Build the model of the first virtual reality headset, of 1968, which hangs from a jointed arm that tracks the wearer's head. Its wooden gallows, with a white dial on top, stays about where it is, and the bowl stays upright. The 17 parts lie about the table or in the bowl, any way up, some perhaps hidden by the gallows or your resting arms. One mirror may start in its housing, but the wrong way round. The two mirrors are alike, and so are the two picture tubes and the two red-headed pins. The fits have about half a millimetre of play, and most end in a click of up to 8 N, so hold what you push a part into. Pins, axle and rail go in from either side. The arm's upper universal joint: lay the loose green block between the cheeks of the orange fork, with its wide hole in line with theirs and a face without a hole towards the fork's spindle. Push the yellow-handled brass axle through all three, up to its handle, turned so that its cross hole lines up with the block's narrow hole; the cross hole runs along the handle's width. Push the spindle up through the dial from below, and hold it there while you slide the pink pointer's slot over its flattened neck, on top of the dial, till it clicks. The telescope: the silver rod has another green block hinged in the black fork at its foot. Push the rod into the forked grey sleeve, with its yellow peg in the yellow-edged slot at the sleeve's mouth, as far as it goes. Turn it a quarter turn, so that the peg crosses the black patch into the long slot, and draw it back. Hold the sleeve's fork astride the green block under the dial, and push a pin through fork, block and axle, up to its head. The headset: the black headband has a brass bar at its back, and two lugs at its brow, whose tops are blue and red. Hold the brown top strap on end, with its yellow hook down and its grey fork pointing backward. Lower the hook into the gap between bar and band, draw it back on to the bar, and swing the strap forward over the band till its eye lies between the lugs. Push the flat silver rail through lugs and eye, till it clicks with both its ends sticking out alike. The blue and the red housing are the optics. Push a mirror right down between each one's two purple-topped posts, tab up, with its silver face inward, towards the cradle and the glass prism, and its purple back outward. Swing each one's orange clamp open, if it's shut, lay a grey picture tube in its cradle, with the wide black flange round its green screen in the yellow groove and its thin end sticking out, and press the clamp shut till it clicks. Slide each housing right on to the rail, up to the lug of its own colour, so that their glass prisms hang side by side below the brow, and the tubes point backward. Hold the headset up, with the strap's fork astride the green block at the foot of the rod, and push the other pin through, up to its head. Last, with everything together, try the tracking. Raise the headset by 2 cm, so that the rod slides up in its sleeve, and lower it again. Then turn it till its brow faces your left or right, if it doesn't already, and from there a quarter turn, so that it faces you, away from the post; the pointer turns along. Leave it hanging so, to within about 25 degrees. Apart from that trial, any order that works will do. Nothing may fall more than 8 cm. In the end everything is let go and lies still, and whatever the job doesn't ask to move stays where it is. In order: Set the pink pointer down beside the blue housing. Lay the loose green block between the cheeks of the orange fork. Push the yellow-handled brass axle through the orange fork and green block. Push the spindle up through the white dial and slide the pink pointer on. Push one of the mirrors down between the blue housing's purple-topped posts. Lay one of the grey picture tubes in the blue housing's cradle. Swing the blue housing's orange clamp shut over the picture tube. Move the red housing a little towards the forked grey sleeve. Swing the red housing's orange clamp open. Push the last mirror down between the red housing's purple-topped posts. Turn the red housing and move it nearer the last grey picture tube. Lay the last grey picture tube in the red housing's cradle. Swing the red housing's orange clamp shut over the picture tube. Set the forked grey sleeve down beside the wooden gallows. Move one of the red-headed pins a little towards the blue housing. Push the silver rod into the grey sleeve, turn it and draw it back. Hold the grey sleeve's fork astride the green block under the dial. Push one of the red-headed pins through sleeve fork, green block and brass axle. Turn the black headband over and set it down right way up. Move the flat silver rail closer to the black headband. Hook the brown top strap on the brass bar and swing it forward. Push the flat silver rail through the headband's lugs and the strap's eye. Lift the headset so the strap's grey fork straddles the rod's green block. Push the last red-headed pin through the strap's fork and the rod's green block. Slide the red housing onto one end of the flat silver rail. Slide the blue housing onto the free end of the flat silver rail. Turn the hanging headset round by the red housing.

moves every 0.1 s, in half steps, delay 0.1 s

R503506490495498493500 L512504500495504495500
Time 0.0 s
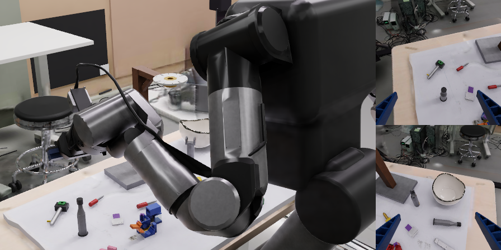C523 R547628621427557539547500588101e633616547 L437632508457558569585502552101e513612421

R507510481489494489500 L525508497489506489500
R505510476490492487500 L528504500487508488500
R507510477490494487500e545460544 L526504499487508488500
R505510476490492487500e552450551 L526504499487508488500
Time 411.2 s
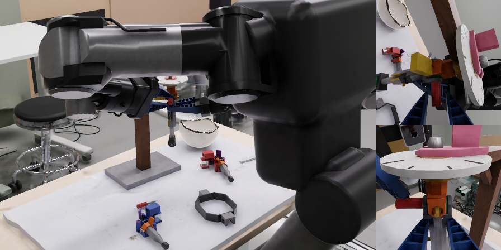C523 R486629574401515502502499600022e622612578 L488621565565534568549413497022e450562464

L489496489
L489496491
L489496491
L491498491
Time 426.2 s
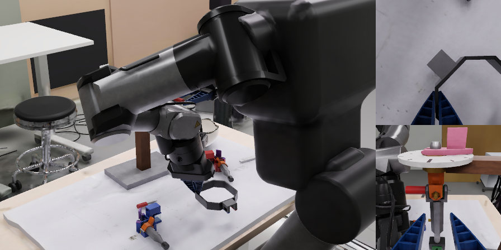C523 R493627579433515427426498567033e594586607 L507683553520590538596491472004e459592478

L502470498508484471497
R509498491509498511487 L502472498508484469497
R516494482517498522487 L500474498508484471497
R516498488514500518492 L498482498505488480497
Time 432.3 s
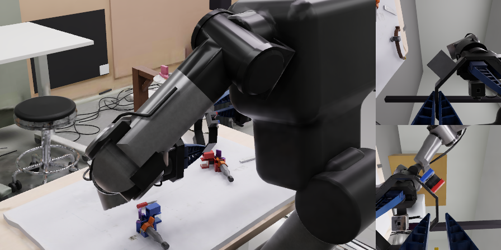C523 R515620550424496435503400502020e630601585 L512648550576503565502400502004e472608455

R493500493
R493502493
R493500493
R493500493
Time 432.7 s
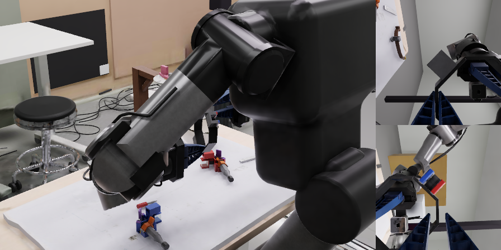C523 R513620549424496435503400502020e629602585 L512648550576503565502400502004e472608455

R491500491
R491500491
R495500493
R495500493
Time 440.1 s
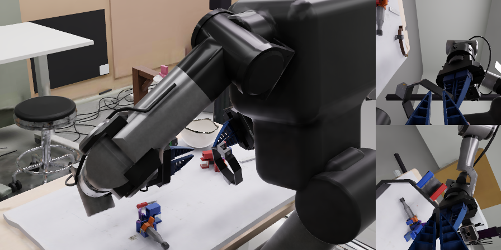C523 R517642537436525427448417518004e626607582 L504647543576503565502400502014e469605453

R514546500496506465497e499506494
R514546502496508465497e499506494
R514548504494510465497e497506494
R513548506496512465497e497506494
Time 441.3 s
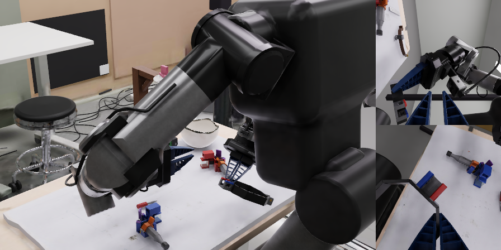C523 R526675546451567445416480551004e625610578 L504647543576503565502400502014e469605453

R510536534502528472497e499506494
R512534534501530474497e499506494
R509532537503534474497e499504494
R511530538503534476497e499504494
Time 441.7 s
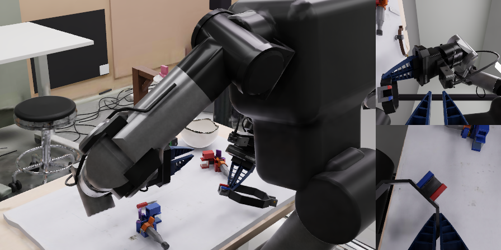C523 R529682554454578458428496569004e624611577 L504647543576503565502400502014e469605453

R509526537503532480497e499506492
R509524537505532480497e499506492
R507522539504534482497e499504494
R505518537504532486497e499504494
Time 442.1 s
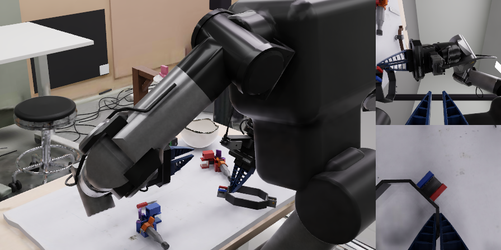C523 R531687561457585469444502583004e624612575 L504647543576503565502400502014e469605453

R507516537504532488497e499504494
R507514537504532488497e499504494
R507512537505530491497e499504496
R504508533505528493497e499504496
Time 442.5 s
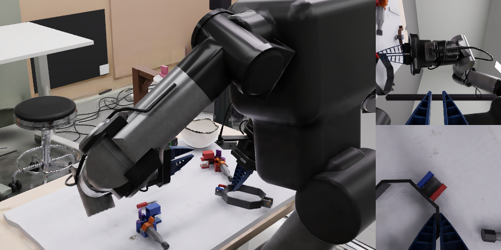C523 R532690569459589482466504594004e624613574 L504647543576503565502400502014e469605453

R504506529503526492497e499504496
R505506527503524494497e499504496
R502504529504524497497e501502496
R503502525504520497497e501502496
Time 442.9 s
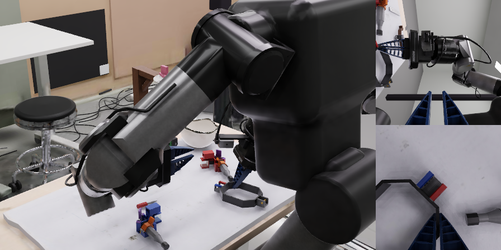C523 R533692577461592493487502599004e623614574 L504647543576503565502400502014e469605453

R502502518502516498497e500502498
R500502516502514500497e500502498
R502500514502512500497e500502498
R501500510502510498497e500502498
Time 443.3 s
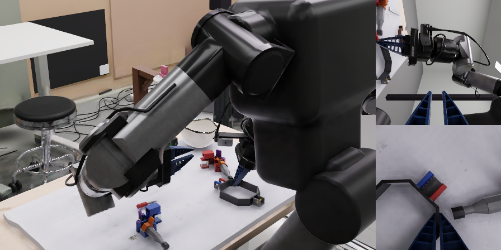C523 R534693580462592498497500600004e623614573 L504647543576503565502400502014e469605453

R499500506e498502500
Re500500500
hold
hold
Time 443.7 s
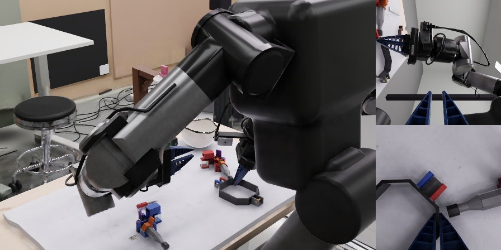C523 R534693581463593500499500600004e623614573 L504647543576503565502400502014e469605453

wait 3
R500502500
R500506500
R500508500
R500508500
R500504500
R500500500
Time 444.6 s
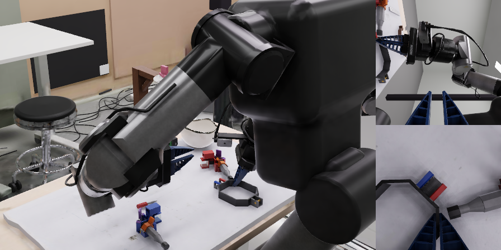C523 R534693581462593500499500600004e623614573 L504647543576503565502400502014e469605453

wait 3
R495498495
R489496491500496500497
R487494488
R489494491
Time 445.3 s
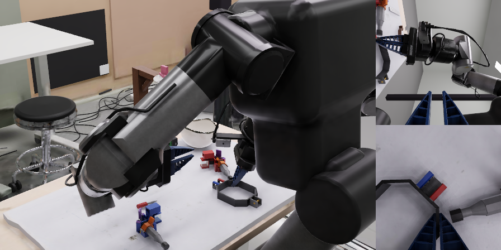C523 R533693580462593500498499600004e622615573 L504647543576503565502400502014e469605453

R491496493500498500497
R491498493500496500497
R491498493
R491500493
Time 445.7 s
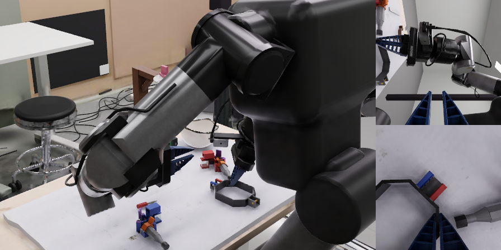C523 R531692578462593499496500600004e620616573 L504647543576503565502400502014e469605453

R491500493500496500497
R493500493
R493500493
R493502493500498500497
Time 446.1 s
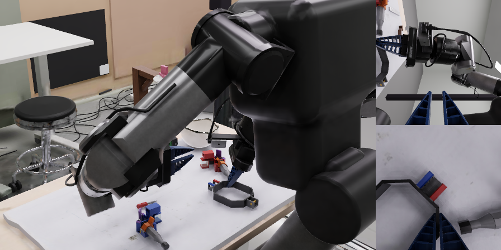C523 R529692577462593498494499600004e619616573 L504647543576503565502400502014e469605453

R493502495
R493500495500498500497
R495500495
R496504498
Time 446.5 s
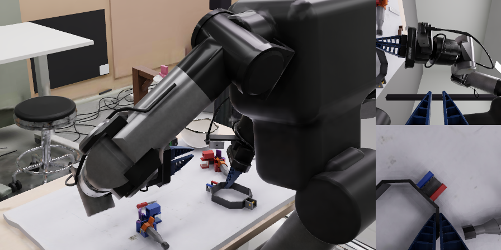C523 R527692576462593498493499600004e617617573 L504647543576503565502400502014e469605453

R498510498
R498508500
hold
hold
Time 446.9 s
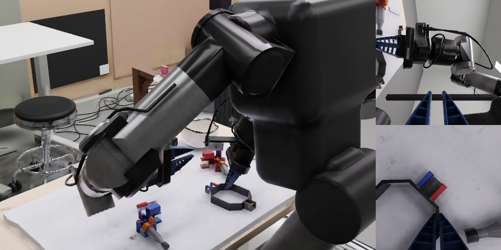C523 R527693575462593498493499600004e617617572 L504647543576503565502400502014e469605453

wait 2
R502500500500498500514
R502500500500498500512
R500500500500500500509
hold
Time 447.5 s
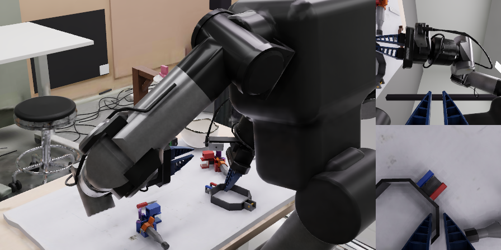C523 R527694575462593498492499600015e617617573 L504647543576503565502400502014e469605453

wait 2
R514460500
R530420502
R523400507
R511400505
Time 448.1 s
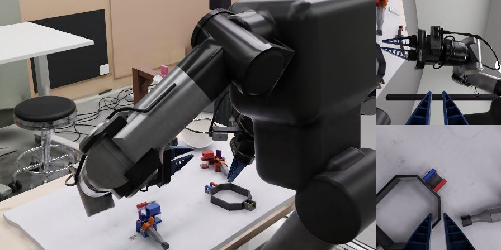C523 R531681575463593497492500600015e620613577 L504647543576503565502400502014e469605453

R499396504e497462558
R497394506e489454571
R497436508
R495476507
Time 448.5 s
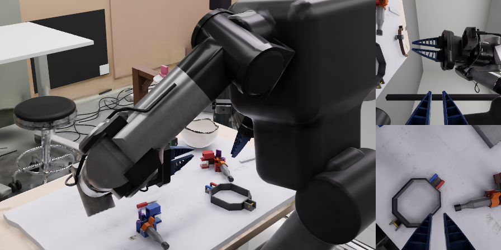C523 R531664575463593497492500600015e620608584 L504647543576503565502400502014e469605453

R501498504
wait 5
R502502502e502498500
R507510505498496498500e502496502
R513520510499490494500e501494504
R518528516499488490500e501494506
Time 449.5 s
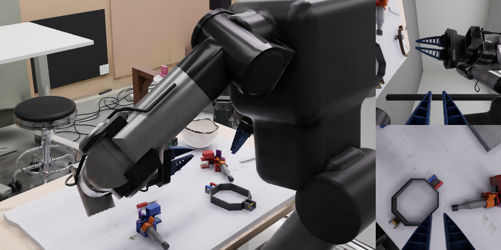C523 R533665576464593496488500599015e620606587 L504647543576503565502400502014e469605453

R521532523499486490500e501492510
R524538529497484490500e505488511
R532542534496482487500e504486513
R535540539495482489500e504484515
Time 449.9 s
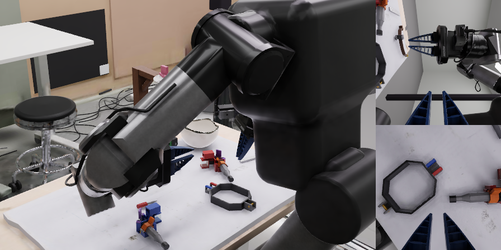C523 R537671580472595490477503597015e621604588 L504647543576503565502400502014e469605453

R537540545495482491500e506482515
R538540549495484491500e504482515
R539536555493484493500e504482517
R539530559492486497500e504480515
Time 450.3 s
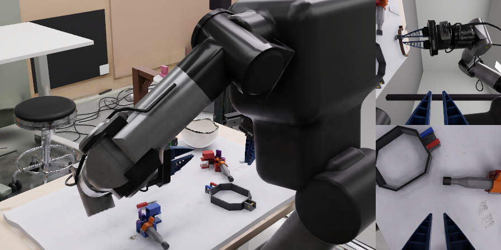C523 R545679588480596482464510593015e622601591 L504647543576503565502400502014e469605453

R538524565494488501500e506478515
R536520567496490503500e506478515
R535516573498492504500e504478515
R533510575499494508500e504478515
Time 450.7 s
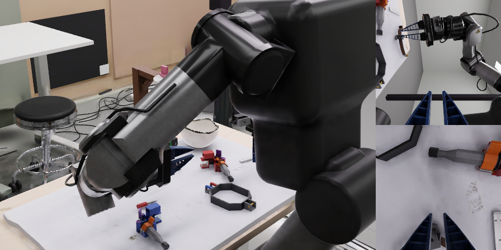C523 R553684600481595475454514588015e623597594 L504647543576503565502400502014e469605453

R530506578501496510500e504478513
R530502578505498509500e505480511
R527498576507500509500e503482510
R523494572507500511500e503482510
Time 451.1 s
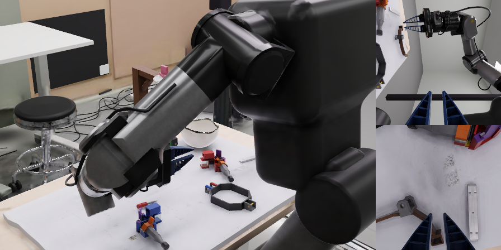C523 R559685615476594475450510586015e624593596 L504647543576503565502400502014e469605453

R524494568507500509500e503484508
R520494561507502507500e501488508
R516492550507502507500e501490506
R511494538505502507500e501492504
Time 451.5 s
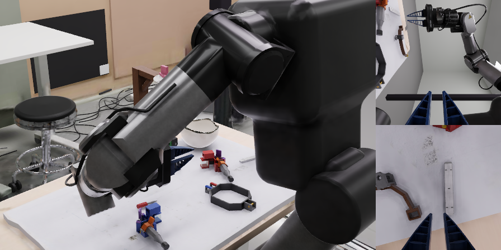C523 R563684628469593479449502586015e624590598 L504647543576503565502400502014e469605453

R507496523e502496502
R505500511e500498502
hold
hold
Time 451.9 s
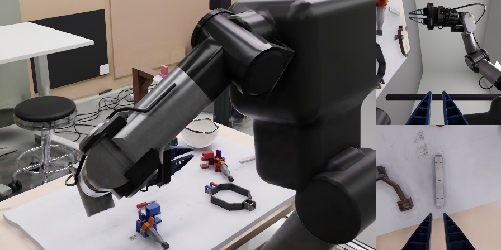C523 R564683631467593481450500586015e624589598 L504647543576503565502400502014e469605453

hold
hold
R496508499502498500517
R494516499502498500517
R492520497500500500510
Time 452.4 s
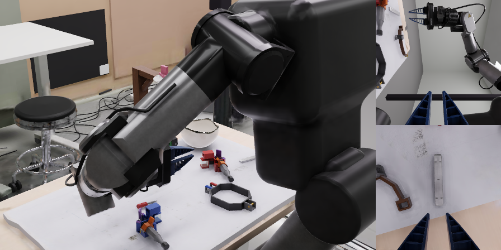C523 R564684631467593481449500586026e624589598 L504647543576503565502400502014e469605453

R492518497
R490516497
R492516497
R492514497
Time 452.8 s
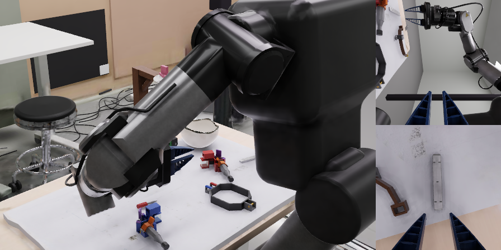C523 R563688631467593481449500586032e622592598 L504647543576503565502400502014e469605453

R494512499500498498500
R494510497
R495510495
R497512496
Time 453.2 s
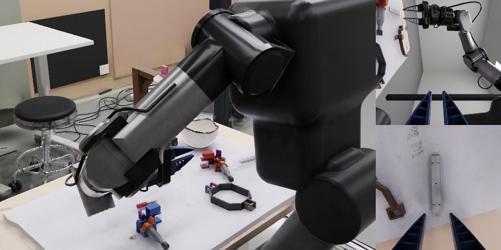C523 R562690631468593481449500586032e620593598 L504647543576503565502400502014e469605453

R496510498
R494510497
R494510497
R495512495
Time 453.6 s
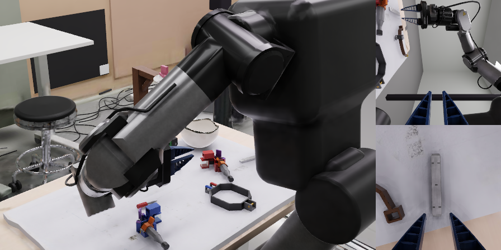C523 R561691630468593481449500586032e619594598 L504647543576503565502400502014e469605453

R496510498
R497508496
R496510498
R497510496
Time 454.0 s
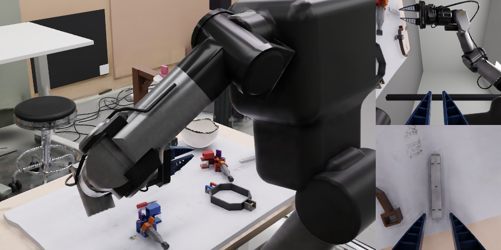C523 R561693630468593481449500586032e618595598 L504647543576503565502400502014e469605453

R498506498500500500468
R498502498500500500469
R498502498500500500482
R498502498500500500488
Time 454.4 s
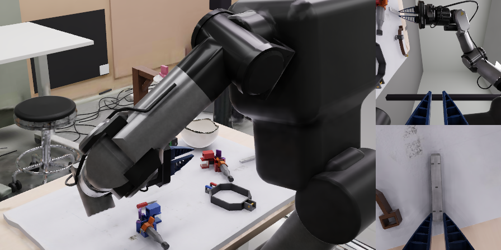C523 R560694630468593481449500586014e618595598 L504647543576503565502400502014e469605453

R498502498500500500488
R498502498500500500488
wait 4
R504472501
R508442503
R511412509
R507398507
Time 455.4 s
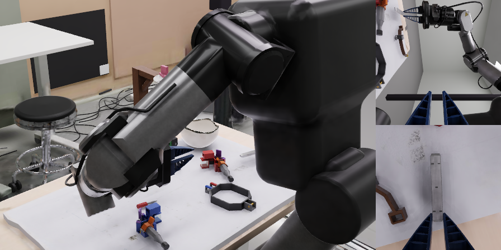C523 R561686630468593481449500586014e621592598 L504647543576503565502400502014e469605453

R505436505
R506480503
R504500499
hold
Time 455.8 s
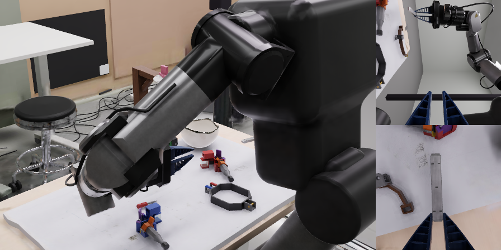C523 R561676630468593481449500586014e626585600 L504647543576503565502400502014e469605453

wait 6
L497506496499500508500e495492493
L484520480500504528500e484476482
L467538457503512553500e472454470
L441548440506518575500e463430461
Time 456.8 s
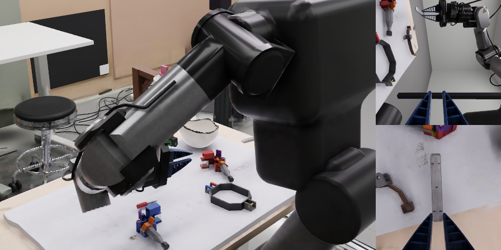C523 R562676630468593481449500586014e626585600 L500652539576518562523403500014e466599449

L416548429508526592500e460410452
L395540420511532602500e464396449
L379522422513538604500e472386448
L372500427513542601500e484384454
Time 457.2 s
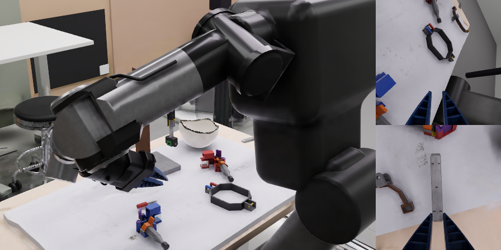C523 R562676630468593481449500586014e626585600 L479661523558565550580443482014e460580439

L381480440515544591500e495392459
L401470453510540576500e504406468
L427468468507532557500e507426477
L460476483504520533500e506456487
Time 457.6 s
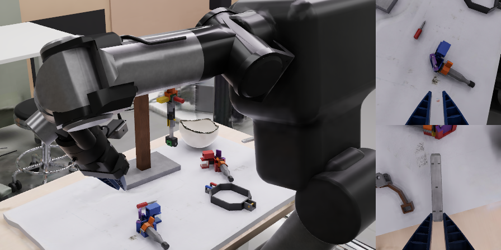C523 R562676630468593481449500586014e626585600 L459657513530584544589491456014e459563433

L487490492500508512500e503484494
hold
hold
hold
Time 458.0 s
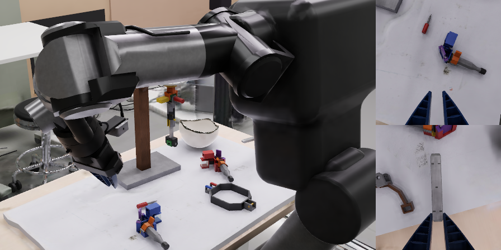C523 R562676630468593481449500586014e626585600 L456654512524587543587500451014e459558431

hold
R497500494498498500490e498502500
R483500472496496499490e496504499
R465502443492494497490e492510501
R451504413491490495490e486514500
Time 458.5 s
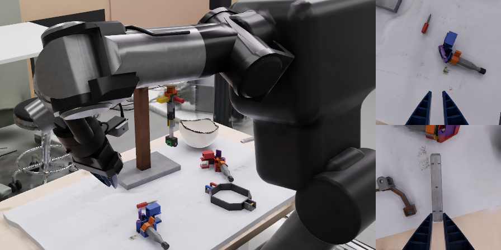C523 R560675627469593479448502586014e625585600 L456655512525587543587500451014e459558431

R443500394491488495490e482518500
R439494377491484493490e478520501
R441486365491484493490e474520501
R443478362493484495490e472520500
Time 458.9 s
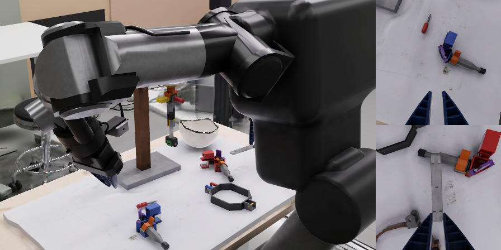C523 R547674603477593470442512581014e621589600 L456655512525587543587500451014e459558431

R451474361497484496490e472520500
R459470364498484498490e472520500
R466464373500486502490e472518500
R474462386501490504490e474516499
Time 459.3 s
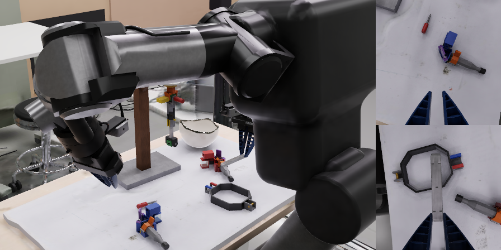C523 R540669579482593468437514576014e616592600 L456655512525587543587500451014e459558431

R481464399501492504490e476514499
R488468418499492504490e478512499
R492474438499492504490e482508500
R497484463e490506501
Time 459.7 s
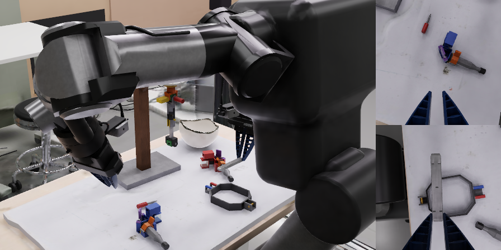C523 R536661560481593468434512574014e612595600 L456655512525587543587500451014e459558431

R498494482e496502499
R499500494
R499500496
R501500496
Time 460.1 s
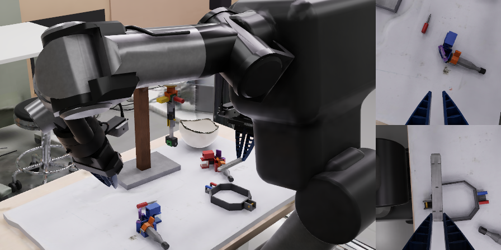C523 R536661558481593468433512573014e610595600 L456655512525587543587500451014e459558431

R501500496
R501502496
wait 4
R491514495500502502490e495510495
R466552484501504504490e478532483
R444596463501504504490e454556468
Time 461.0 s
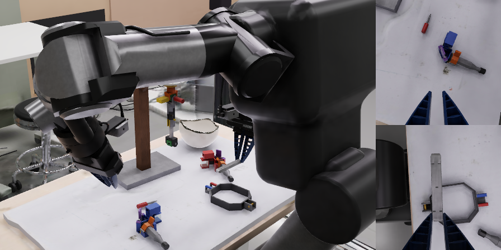C523 R534663558479593468433510574014e609597599 L456655512525587543587500451014e459558431

R435622439505500507490e439568454
R443624426509494507490e436564447
R460606422509488507490e442552450
R477568445507490505490e462532465
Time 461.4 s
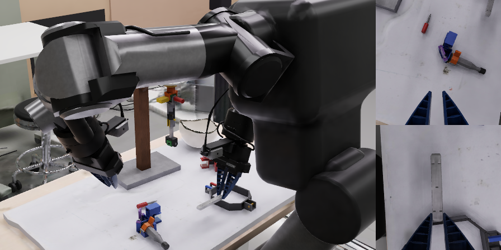C523 R521689545474593473431501572014e598609590 L456655512525587543587500451014e459558431

R491526477e482512486
R496504498
R498500504
hold
